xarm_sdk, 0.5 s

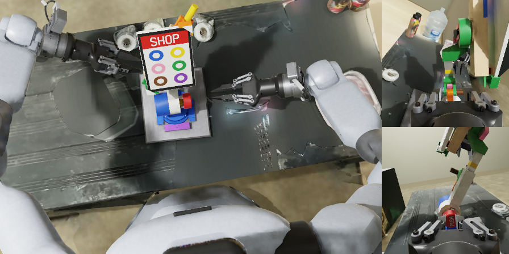R 408 -119 174, 10 96 -26, 98 -14 -11, 19. L 502 74 265, -28 -85 -45, -87 2 50, 43. Camera 118 1 1500, 16 -3 -99, -18 -98 0
right.set_servo_cartesian([408.3, -119.4, 174.3, -156.1, -73.6, 59.1])
right.set_gripper_position(181)
left.set_servo_cartesian([502.5, 73.9, 265.3, 131.8, -48.0, -51.5])
left.set_gripper_position(402)

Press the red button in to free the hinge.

finish()
